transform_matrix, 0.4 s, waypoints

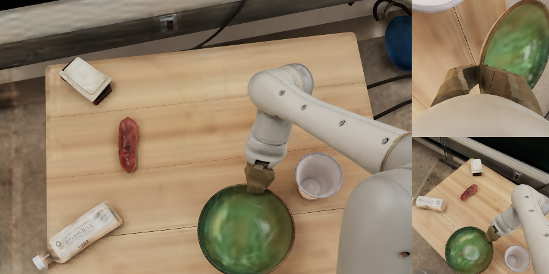R 470 -93 102, -54 19 -82, -77 28 58, 10. Camera 154 54 1334, 34 -4 -94, -12 -99 0
matrix: -0.335 -0.769 -0.544 0.470 -0.942 0.277 0.189 -0.093 0.005 0.576 -0.817 0.102; gripper: 0.010

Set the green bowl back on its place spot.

matrix: -0.347 -0.770 -0.536 0.474 -0.938 0.286 0.196 -0.094 0.002 0.571 -0.821 0.110; gripper: 0.000
